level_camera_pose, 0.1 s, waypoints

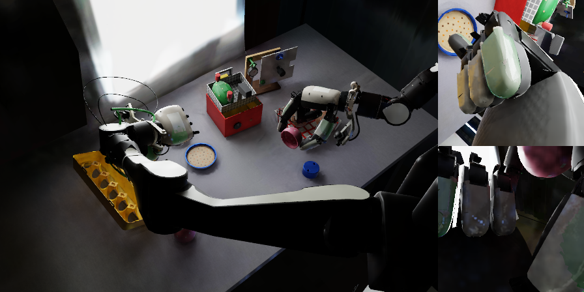R 185 803 677, -71 35 -62, 70 17 -70, 52, tips 35 109 79, 40 32 86, 23 72 13, 39 70 2, 56 70 -11. L -138 862 687, 0 100 -1, 79 1 62, 52, tips 22 -113 78, 21 -34 82, 15 -74 14, 32 -74 2, 48 -75 -9. Camera 959, 0 78 63, 100 0 0
R546701419429535438570517430052t500500500i500500500m500500500r500500500l500500500 L466715422500600499579501562052t500500500i500500500m500500500r500500500l500500500

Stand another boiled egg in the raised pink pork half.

R532693415419489442558504419005 L457718415500600499575500566058t500501500i500499500
